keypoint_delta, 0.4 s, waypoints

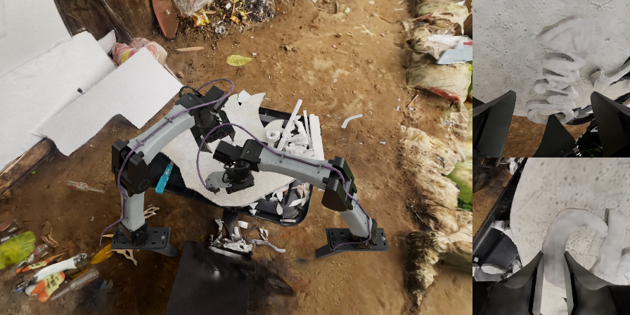R 0 858 324, -26 96 -11, -41 -1 91, 22. L -78 802 469, 16 97 19, 89 -23 40, 87. Camera 961, -2 89 46, 100 2 0

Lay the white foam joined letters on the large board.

R501494497494499510508500475 L505500500503499499503501498
